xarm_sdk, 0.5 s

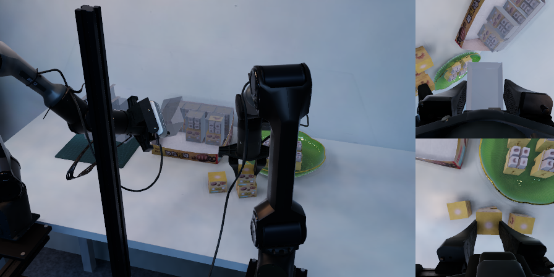R 300 -177 72, 21 6 -98, 22 -97 -1, 39. L 290 44 182, 79 -46 -42, 61 49 62, 47. Camera -732 -358 803, 82 23 -52, 26 -96 0
right.set_servo_cartesian([299.7, -177.3, 71.8, -179.3, -12.7, 12.7])
right.set_gripper_position(333)
left.set_servo_cartesian([289.9, 44.4, 181.6, 124.1, 42.0, 84.2])
left.set_gripper_position(399)

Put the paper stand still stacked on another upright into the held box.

right.set_servo_cartesian([294.7, -175.4, 104.3, -179.8, -13.0, 14.1])
right.set_gripper_position(247)
left.set_servo_cartesian([293.5, 43.6, 191.8, 121.9, 43.4, 83.3])
left.set_gripper_position(312)
